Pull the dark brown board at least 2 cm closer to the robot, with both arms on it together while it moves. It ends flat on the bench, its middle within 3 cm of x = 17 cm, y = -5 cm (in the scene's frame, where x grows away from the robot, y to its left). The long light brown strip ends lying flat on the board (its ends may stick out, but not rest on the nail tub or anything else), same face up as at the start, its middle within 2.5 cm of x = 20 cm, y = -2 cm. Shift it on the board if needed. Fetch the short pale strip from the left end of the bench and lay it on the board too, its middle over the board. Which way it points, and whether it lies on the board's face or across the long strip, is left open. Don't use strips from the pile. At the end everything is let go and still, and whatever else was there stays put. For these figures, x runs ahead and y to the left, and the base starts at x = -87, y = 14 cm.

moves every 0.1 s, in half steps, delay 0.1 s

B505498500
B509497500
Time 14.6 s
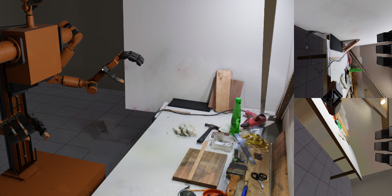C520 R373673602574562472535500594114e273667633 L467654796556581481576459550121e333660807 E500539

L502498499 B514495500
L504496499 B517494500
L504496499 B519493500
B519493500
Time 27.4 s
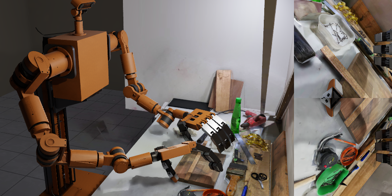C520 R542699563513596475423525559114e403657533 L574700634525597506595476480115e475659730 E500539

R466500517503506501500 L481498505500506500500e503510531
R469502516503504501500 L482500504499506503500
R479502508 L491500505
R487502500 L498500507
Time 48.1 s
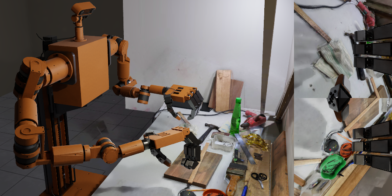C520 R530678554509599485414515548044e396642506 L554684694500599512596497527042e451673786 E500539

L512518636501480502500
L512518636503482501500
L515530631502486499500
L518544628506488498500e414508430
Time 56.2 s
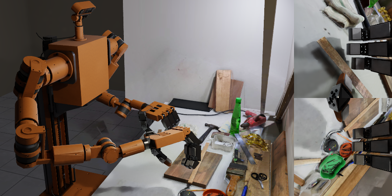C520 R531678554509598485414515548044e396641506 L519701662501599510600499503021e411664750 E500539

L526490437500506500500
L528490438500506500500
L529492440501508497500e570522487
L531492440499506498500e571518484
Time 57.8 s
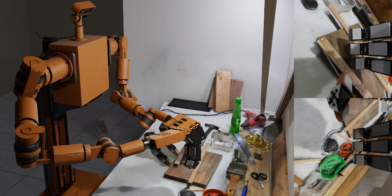C520 R531678554509598485414515548044e396641506 L545700612504599511599497485021e456664721 E500539

L504510488e516496498
L500508496e517504511
L499506498
hold
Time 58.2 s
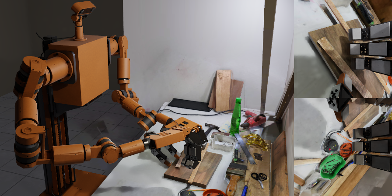C520 R531678554509598485414515548044e396641506 L546703609504599510599498485021e459662718 E500539

hold
hold
hold
L500498500500502500517
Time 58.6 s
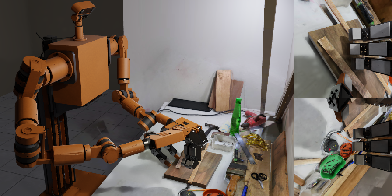C520 R531678554509598485414515548044e396641506 L546703609504599510599497485021e459662718 E500539

L500496500500502500517
L501482502502500499505
L500466500
L505440524
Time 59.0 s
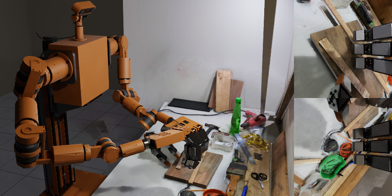C520 R531678554509598485414515548044e396641506 L546700609503599510599499484037e461663722 E500539

L507422548
L511438581
L516460605
L515466610
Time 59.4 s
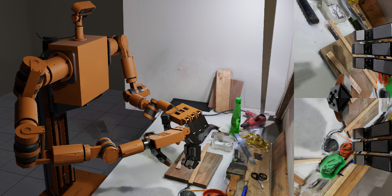C520 R530678554509598485414515548044e396641506 L547686621504599510599498484038e474668741 E500539

L513466610e556490627
L514468600e542484608
L509474586
L507484559
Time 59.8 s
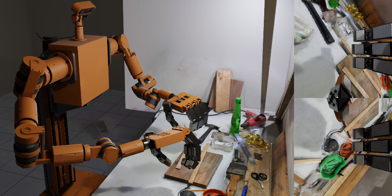C520 R530678554509598485414515548044e396641506 L550679643504599511599497484038e486667766 E500539

L505490537
L500494517
L497498503
hold
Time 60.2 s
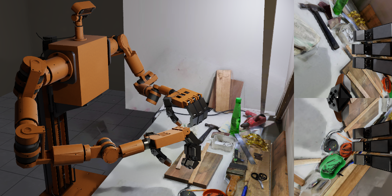C520 R531678554509598485414515548044e396641506 L551677650505599511599497484038e489664774 E500539

hold
hold
hold
hold
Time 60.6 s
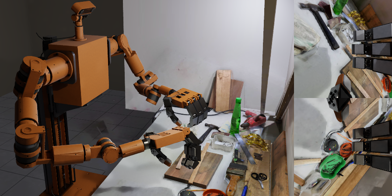C520 R531678554509598485414515548044e396641506 L551677650504599511599497484038e489664774 E500539

hold
hold
hold
hold
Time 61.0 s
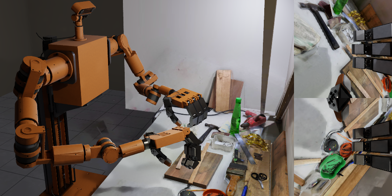C520 R531678554509598485414515548044e396641506 L551677650504599511599498484038e489664774 E500539

hold
hold
hold
hold
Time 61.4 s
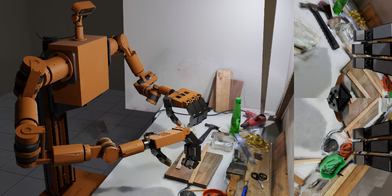C520 R531678554509598485414515548044e396641506 L550677650504599511599498484038e489664774 E500539

done
